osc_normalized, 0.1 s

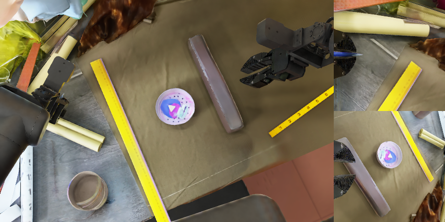R 357 -271 178, 18 50 -85, 85 -51 -11, 21. L 522 191 50, 32 -10 -94, -76 -63 -19, 8. Camera 154 30 1158, 20 -9 -98, -40 -92 0

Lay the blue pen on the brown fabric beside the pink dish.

[0.000, 0.000, 0.000, 0.000, 0.000, 0.000, 0.58, -0.002, 0.000, -0.004, 0.000, 0.000, 0.000, 1.00]
